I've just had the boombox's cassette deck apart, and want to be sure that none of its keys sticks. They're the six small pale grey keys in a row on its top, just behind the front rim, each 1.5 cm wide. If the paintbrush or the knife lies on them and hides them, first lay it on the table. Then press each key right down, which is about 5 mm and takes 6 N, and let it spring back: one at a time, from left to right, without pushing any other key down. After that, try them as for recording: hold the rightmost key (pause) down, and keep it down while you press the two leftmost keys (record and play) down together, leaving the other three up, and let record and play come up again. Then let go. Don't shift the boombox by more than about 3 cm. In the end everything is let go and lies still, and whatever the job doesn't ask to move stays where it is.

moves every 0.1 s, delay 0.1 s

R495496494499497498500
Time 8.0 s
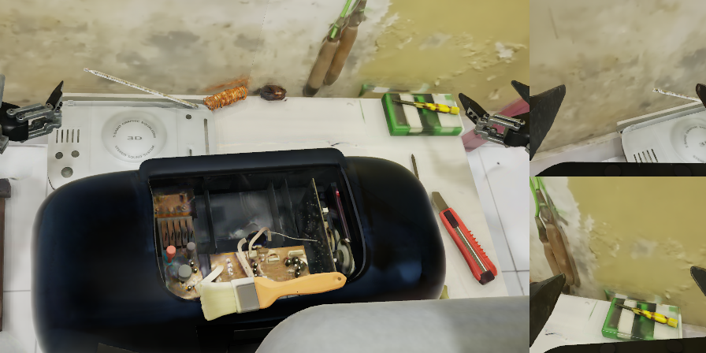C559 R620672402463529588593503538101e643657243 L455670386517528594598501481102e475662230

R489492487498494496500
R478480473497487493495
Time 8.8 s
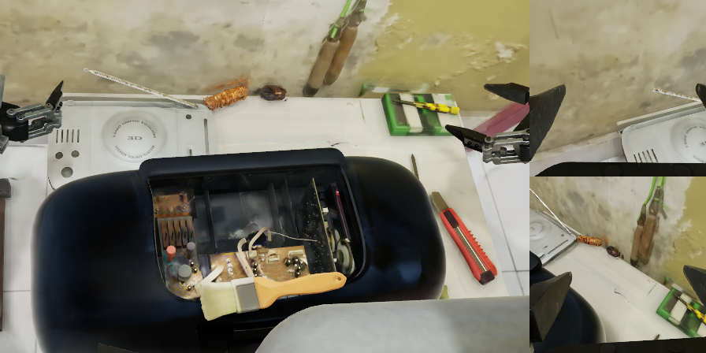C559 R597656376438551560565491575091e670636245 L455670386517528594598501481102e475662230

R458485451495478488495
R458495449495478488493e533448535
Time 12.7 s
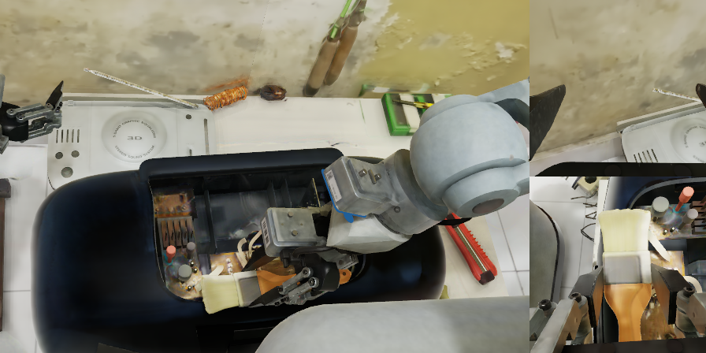C559 R528670314452587488479502598040e643560337 L455670386517528594598501481102e475662230

R500494500
hold
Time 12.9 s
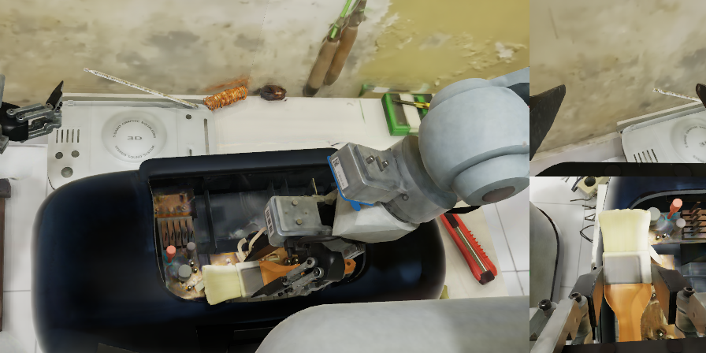C559 R528667314452587488479501598040e643555336 L455670386517528594598501481102e475662230

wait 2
R503497506
R505495514500501500490
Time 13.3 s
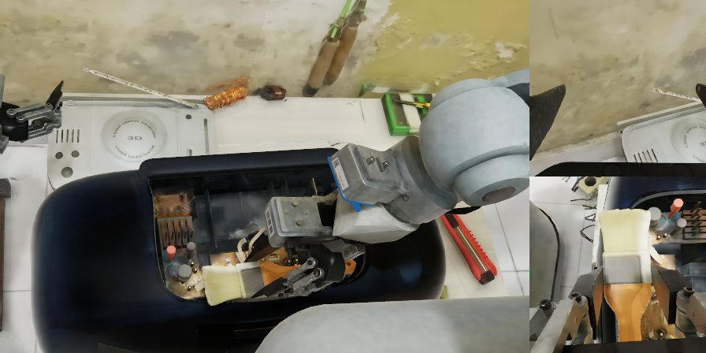C559 R529667314452587488478502598040e643555336 L455670386517528594598501481102e475662230

R511492536501503500490e510480487
R516490550500504500490e514477483
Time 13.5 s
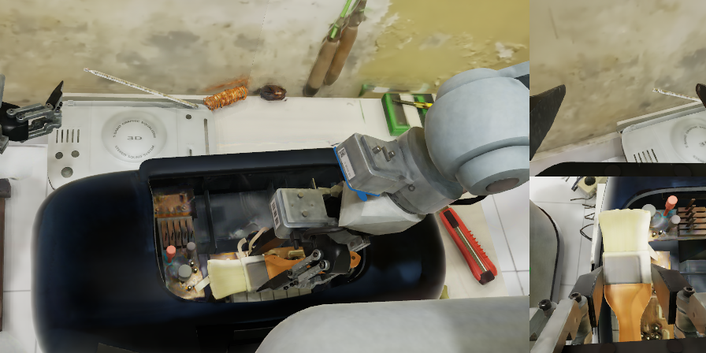C559 R530665317452587487478502598040e645553334 L455670386517528594598501481102e475662230

R520491564501505500490
R521493567501506500490
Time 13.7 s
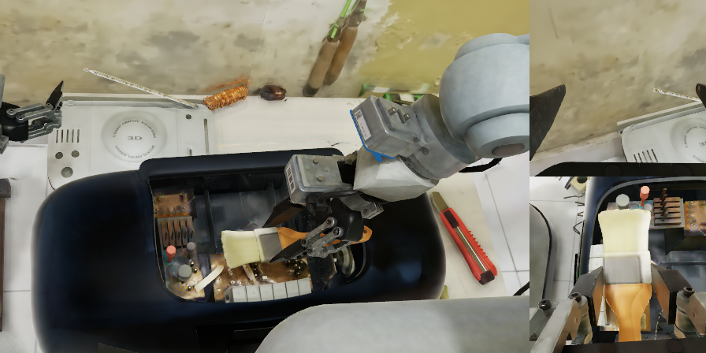C559 R534663327452587488480503598040e648549331 L455670386517528594598501481102e475662230

R523496569501506500490
R523498570501506500490
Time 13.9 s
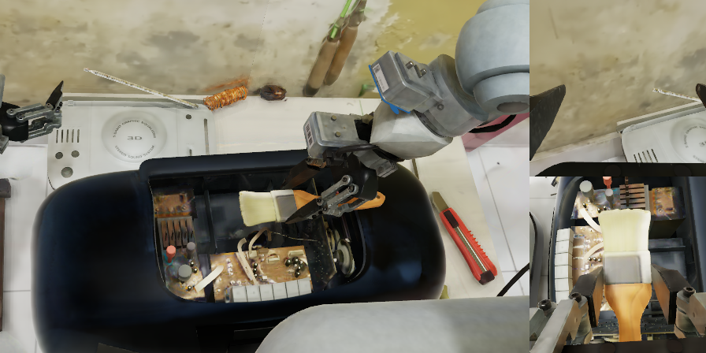C559 R539662339451587489483503599040e651548328 L455670386517528594598501481102e475662230

R524500570501506500490
R524500570501506500490
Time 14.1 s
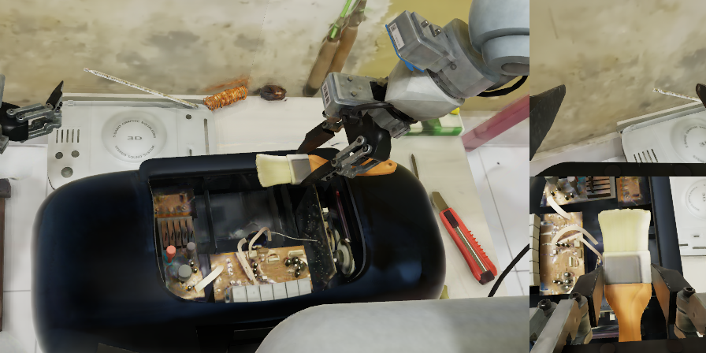C559 R544662352451587491486503599040e653548327 L455670386517528594598501481102e475662230

R525502570501506500490
R525502571501506500490e501517507
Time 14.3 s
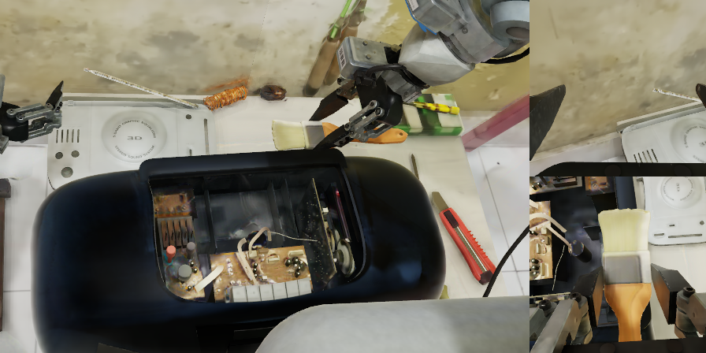C559 R549662365450587493489502599040e653549328 L455670386517528594598501481102e475662230

R524506566501505499490e498521510
R521509562501506500490
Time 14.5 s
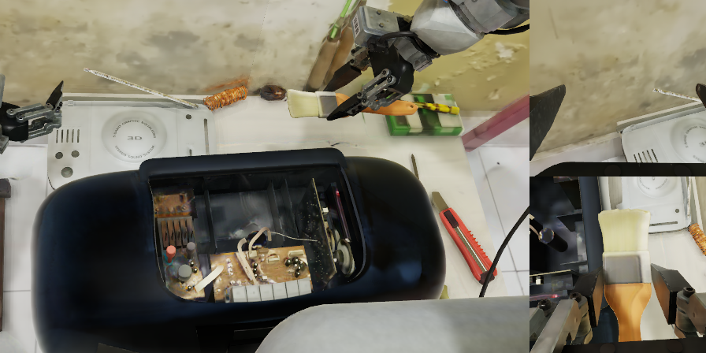C559 R556663381451587495493502600040e652553330 L455670386517528594598501481102e475662230

R516522550501504500490
R513532540501503500490
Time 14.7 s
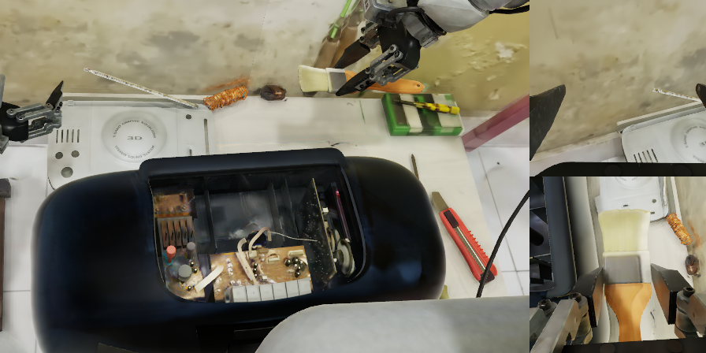C559 R558665389450587496495502600040e651556332 L455670386517528594598501481102e475662230

R510547526
R508556519e490541514
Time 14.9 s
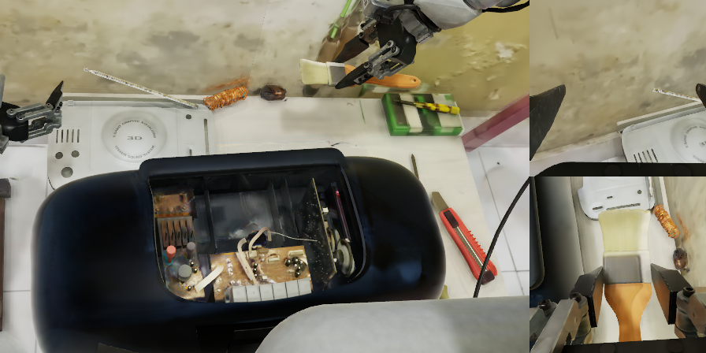C559 R560672396450587497497501600040e648562335 L455670386517528594598501481102e475662230

R505562511e490546513
R501562508
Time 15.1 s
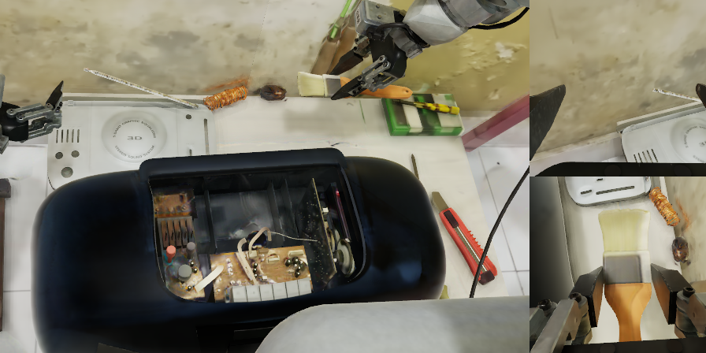C559 R562684398451587497497501600040e646569338 L455670386517528594598501481102e475662230

R500561506
R502561505
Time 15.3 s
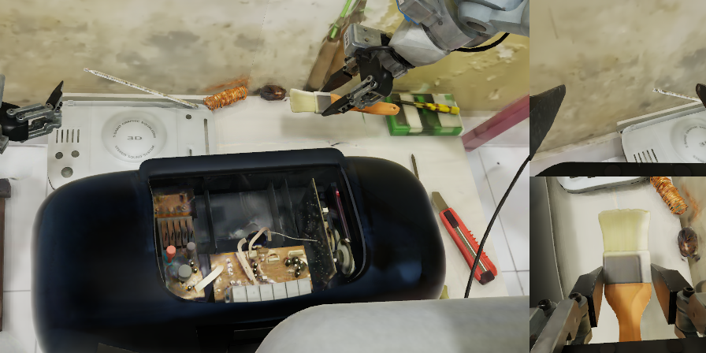C559 R561697399450587497497501600040e643578340 L455670386517528594598501481102e475662230

R503554504
R504548503e489540500
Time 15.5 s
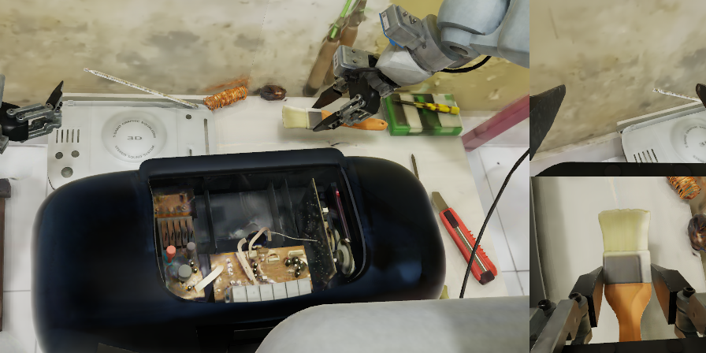C559 R561709400450587497497501600040e639586342 L455670386517528594598501481102e475662230

R503536503e493533498
R500527502
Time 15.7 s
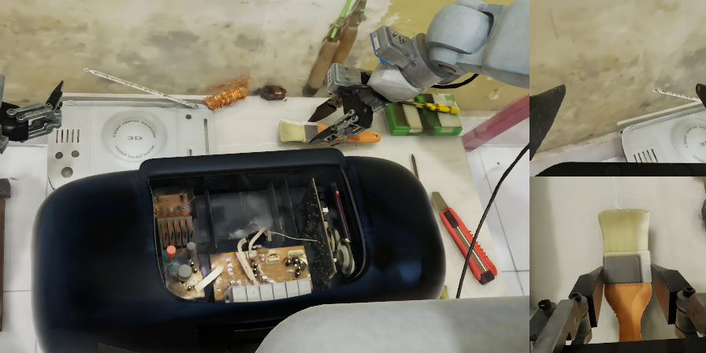C559 R562718400451587497497501600040e637593342 L455670386517528594598501481102e475662230

R499515503
R500509502
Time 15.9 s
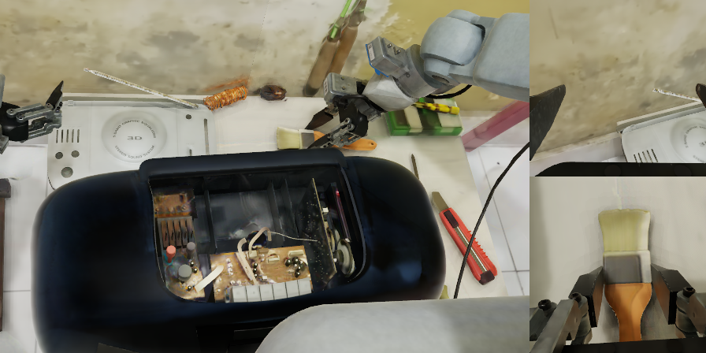C559 R562722400450587497497502600040e636597342 L455670386517528594598501481102e475662230

R501503502
hold
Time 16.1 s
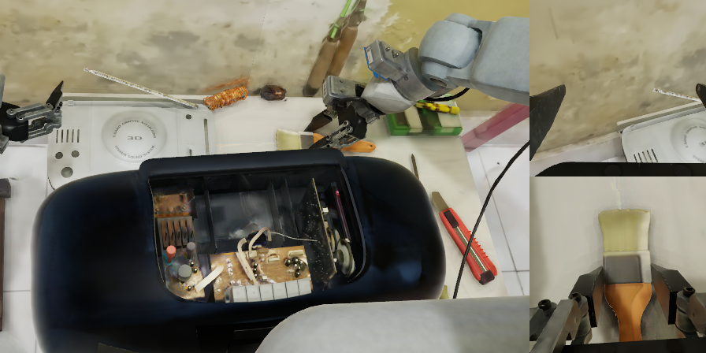C559 R562724400450587497497502600040e635598342 L455670386517528594598501481102e475662230

hold
hold
R500501501500500500520
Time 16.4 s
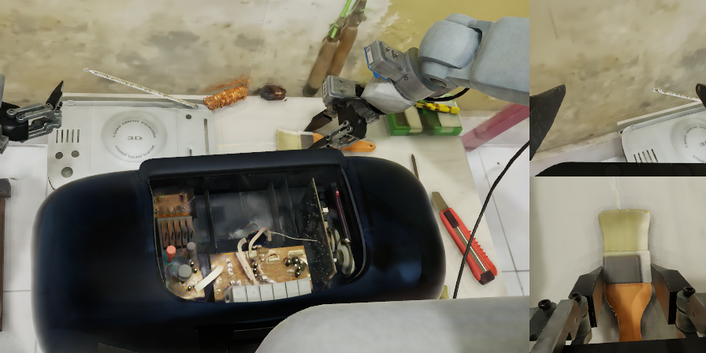C559 R562724400450587497497501600040e635598342 L455670386517528594598501481102e475662230

R500501501500500500520
R500501500500500500517
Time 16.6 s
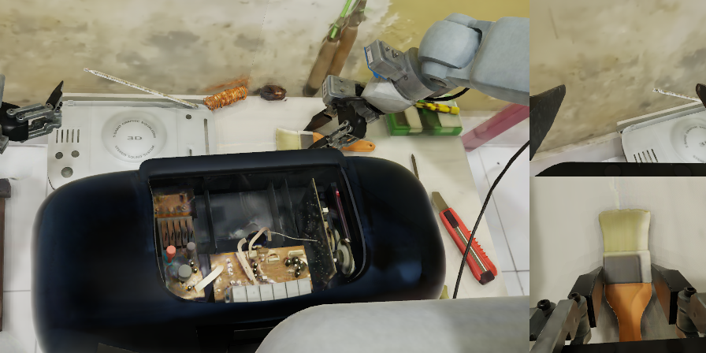C559 R562724401450587498498501600047e635598342 L455670386517528594598501481102e475662230

R500500500500500500506
hold
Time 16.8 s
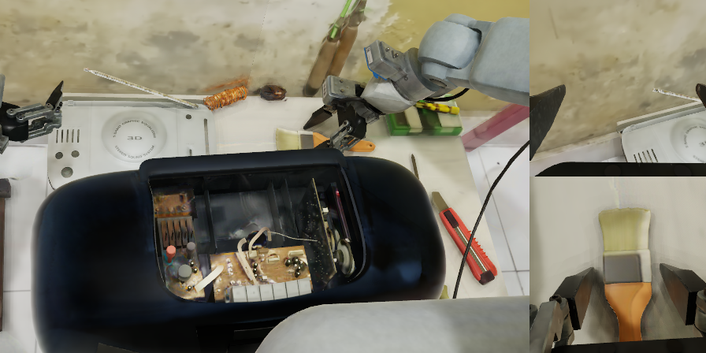C559 R562724401450587498498501600058e635598342 L455670386517528594598501481102e475662230

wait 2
R500491500
R500482500
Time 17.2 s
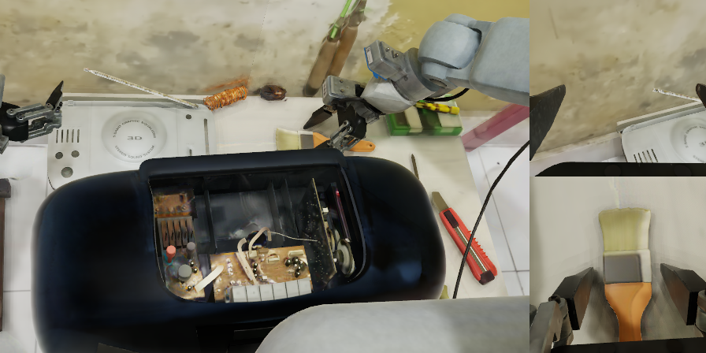C559 R562724400450587498497501600058e635598342 L455670386517528594598501481102e475662230

R500460500
R499444497
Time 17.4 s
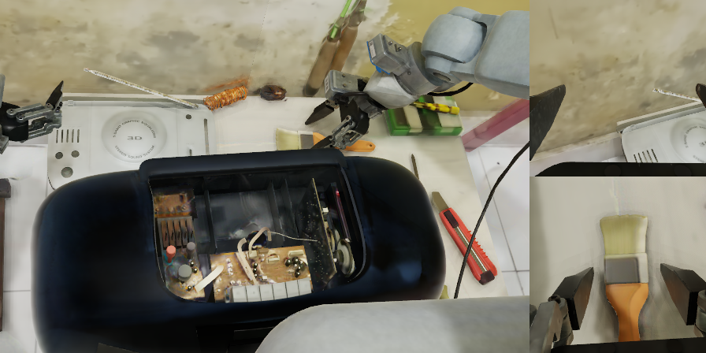C559 R563719401451587498498501600058e637594342 L455670386517528594598501481102e475662230

R497432496500500501488
R496430494500499501488e529467488
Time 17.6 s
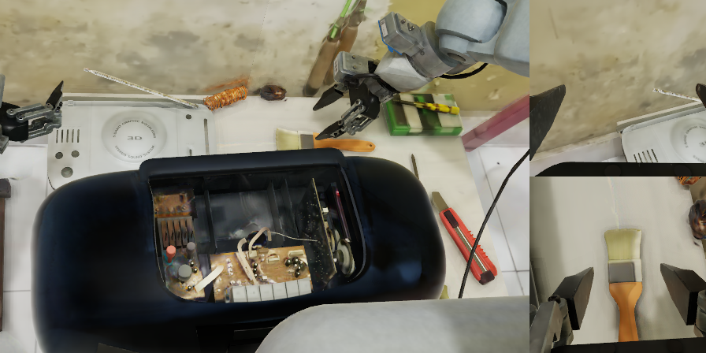C559 R563707401451587498498501600057e642587341 L455670386517528594598501481102e475662230

R496429494500499501484e528472486
R494428494500500501490
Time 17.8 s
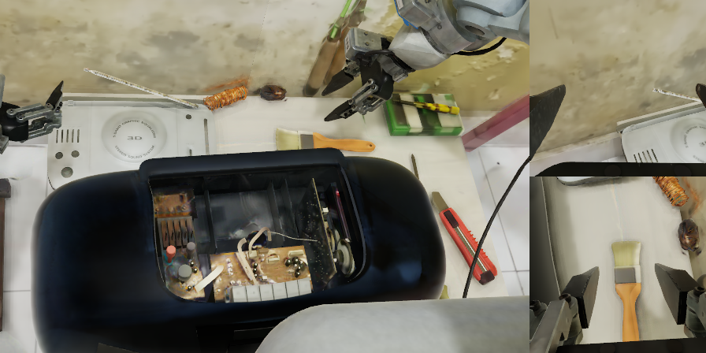C559 R563689399451587497498502600045e649578337 L455670386517528594598501481102e475662230

R493437486500502500486
R491445478499504500490
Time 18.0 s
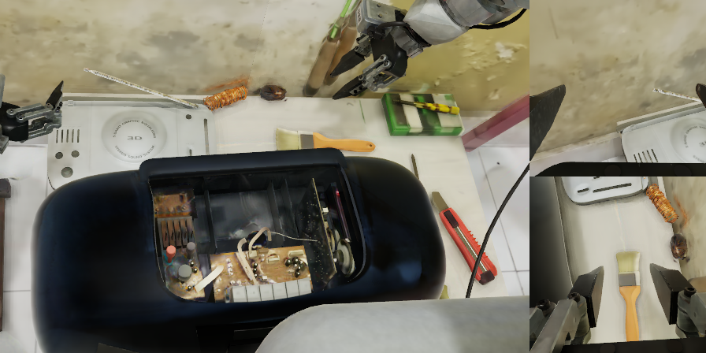C559 R562679398451587498499502600039e652574335 L455670386517528594598501481102e475662230

R488462462497506500485
R485472453496509499490e523492482
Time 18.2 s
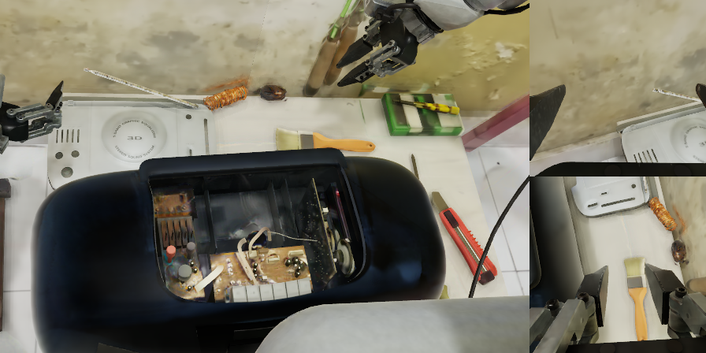C559 R560667392451587500506503600029e657568331 L455670386517528594598501481102e475662230

R482487438494512498486e522500482
R478493431494513499490
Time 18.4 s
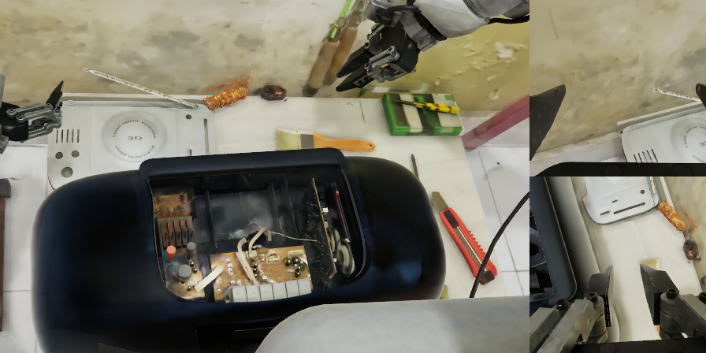C559 R558664385452588501514506599022e660567328 L455670386517528594598501481102e475662230

R478499425494513498488
R479499425494513498492e496469496
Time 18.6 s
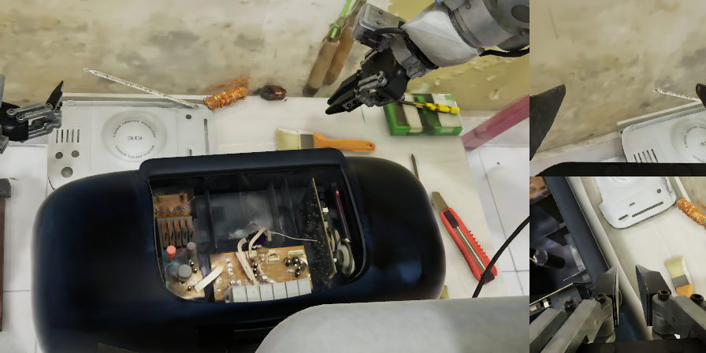C559 R553663372453588503526511596015e663566325 L455670386517528594598501481102e475662230

R483502426495512497487
R484505428495512497491
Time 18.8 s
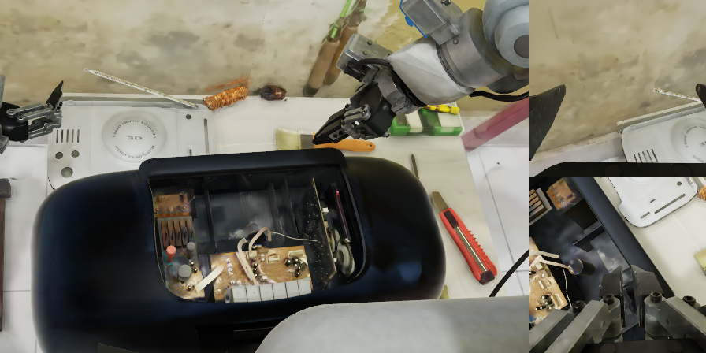C559 R548663358454589505537514592005e662561325 L455670386517528594598501481102e475662230

R482507428494511498500
R481508429495510498500e472490519
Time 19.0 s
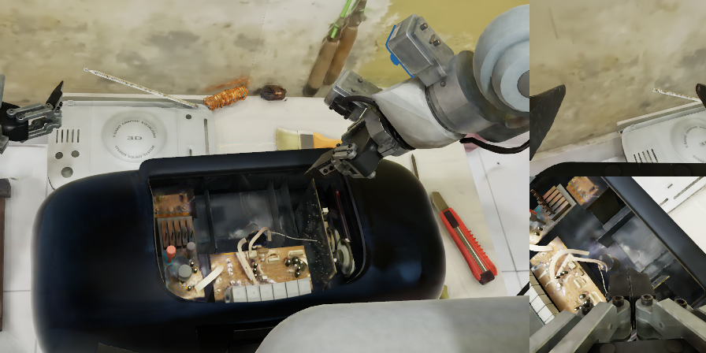C559 R543665341456590506549518585000e659560327 L455670386517528594598501481102e475662230

R483510433495508498500e464493523
R486511437496507498500
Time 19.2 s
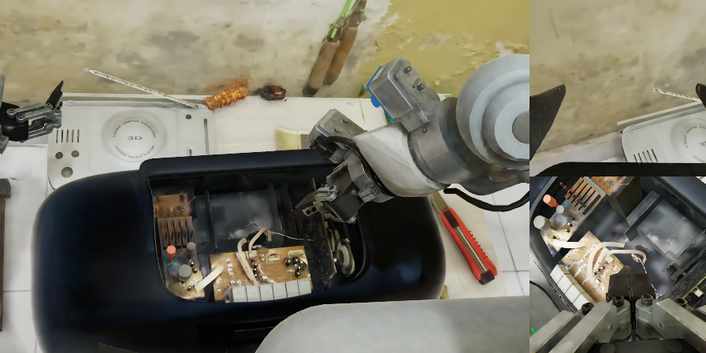C559 R540666332457590507554520582000e654559331 L455670386517528594598501481102e475662230

R490509454497506499500
R494506466497503499500
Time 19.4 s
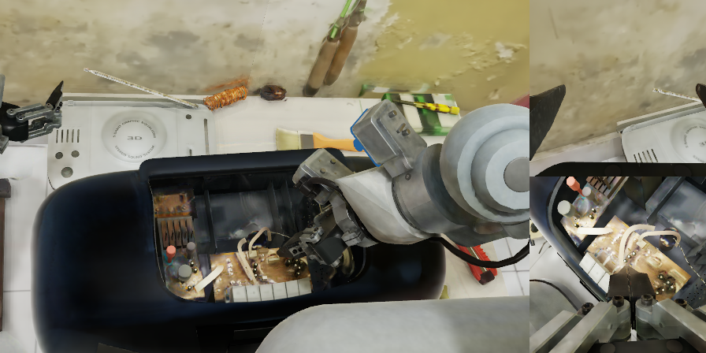C559 R537668321459591507559521578000e647560335 L455670386517528594598501481102e475662230

R497502485
R499500494
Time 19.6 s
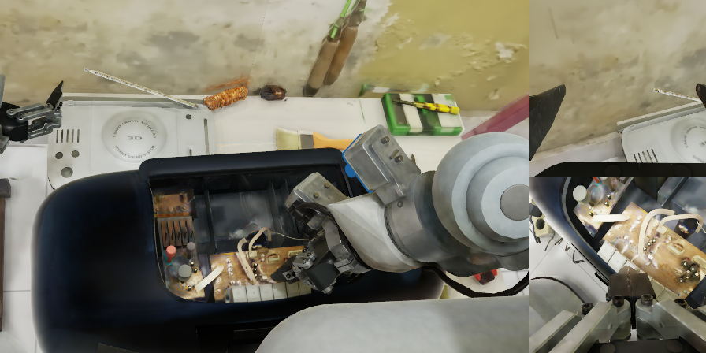C559 R536669316459591506561522576000e643561338 L455670386517528594598501481102e475662230

Re502505500
hold
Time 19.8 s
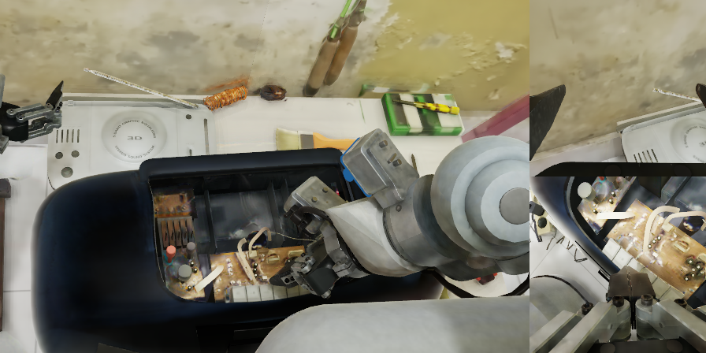C559 R535669315459591506561522576000e643561338 L455670386517528594598501481102e475662230

hold
hold
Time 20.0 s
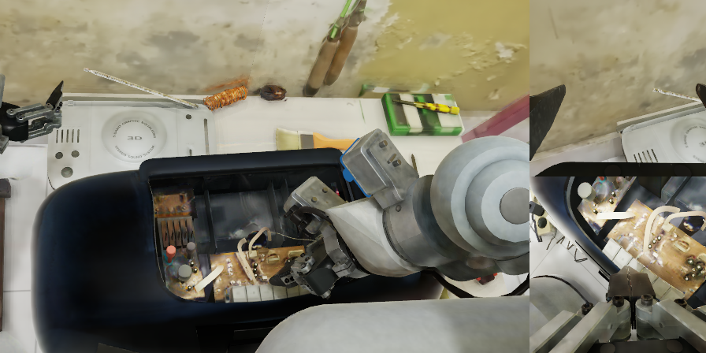C559 R535669315459591506561522576000e643562338 L455670386517528594598501481102e475662230

hold
R493507498
R485514497
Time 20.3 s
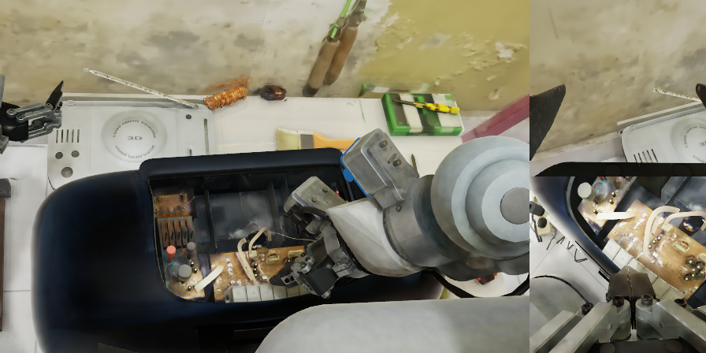C559 R535670315459591506561522576000e642563339 L455670386517528594598501481102e475662230

R480517498
R480517500
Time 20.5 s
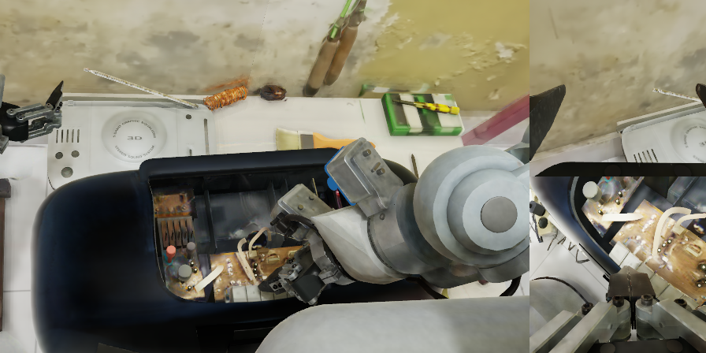C559 R532673314459591506561522576000e637565341 L455670386517528594598501481102e475662230

R488517501
R496517502
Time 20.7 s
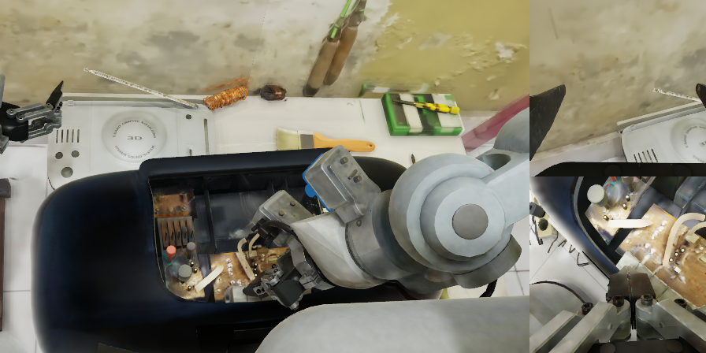C559 R528676314459591506561522576000e633568344 L455670386517528594598501481102e475662230

R501512501e500514502
R501507500e501510501
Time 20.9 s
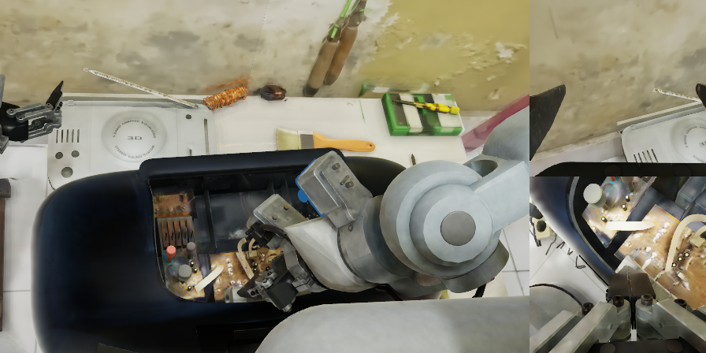C559 R528678314459591506560522577000e632570344 L455670386517528594598501481102e475662230

R501505500
R501504500
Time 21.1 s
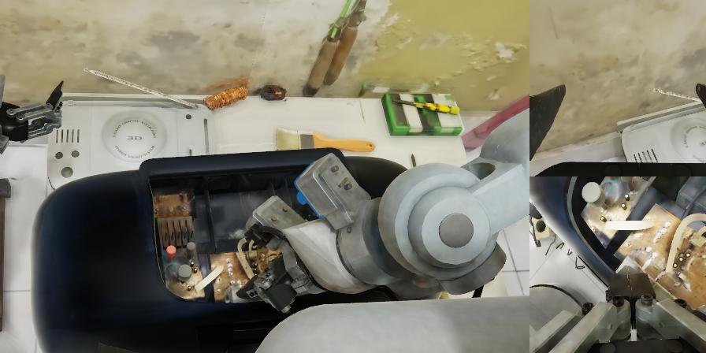C559 R527679314459591506560522576000e632571345 L455670386517528594598501481102e475662230

R501504500
R502504500
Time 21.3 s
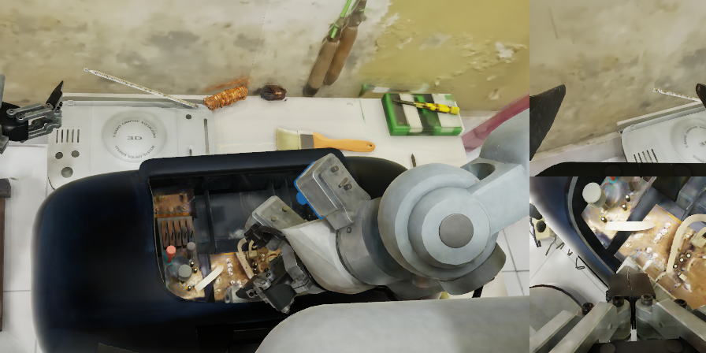C559 R527679314459591506560522577000e632571345 L455670386517528594598501481102e475662230

R502504500
R502504500
R502504500
R502504500
R502504500
R502504500
R502496500
R502487500
R510490502
